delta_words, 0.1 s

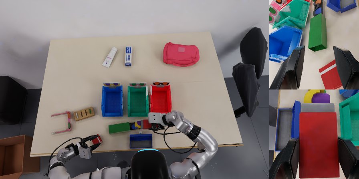R 79 918 212, -67 74 -3, -4 1 100, 45. L -190 939 134, 80 38 46, 15 61 -77, 40. Camera 1035, 0 91 41, 100 0 0

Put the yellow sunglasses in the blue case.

R right 0 tipaway 0 close 45 L right 37 up 11 away 11 tipaway 15 cw 8 tipleft 1 open 1
